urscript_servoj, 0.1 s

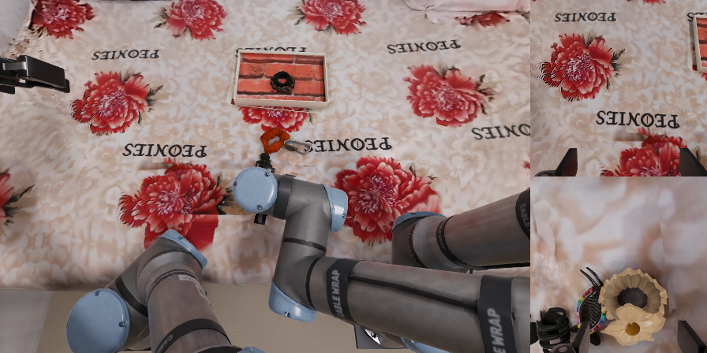R joints -15 -89 -137 -45 73 177, 294 -6 62, 27 -8 -96, -94 19 -28, 77. L joints -43 -53 -111 -85 71 42, 370 374 419, 47 2 -88, 2 -100 -1, 88. Camera 60 1 763, 39 0 -92, -1 -100 0
servoj([-0.2544, -1.5461, -2.3861, -0.7854, 1.2817, 3.0833]) # right
rq_move(31) # right
servoj([-0.7581, -0.9231, -1.9379, -1.4904, 1.2358, 0.7313]) # left
rq_move(0) # left

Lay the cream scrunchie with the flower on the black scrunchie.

servoj([-0.2778, -1.5841, -2.4263, -0.6729, 1.2956, 3.0445]) # right
rq_move(29) # right
